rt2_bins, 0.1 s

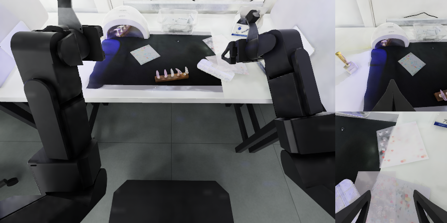R 662 -204 32, 61 29 -74, 29 -95 -14, 66. L 570 210 153, 89 -5 -46, -5 -100 1, 0. Base. Camera 219 24 390, 50 0 -86, 1 -100 1

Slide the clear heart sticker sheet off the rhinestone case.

0 132 124 127 127 127 128 82 128 128 128 128 128 128 255 128 128 128
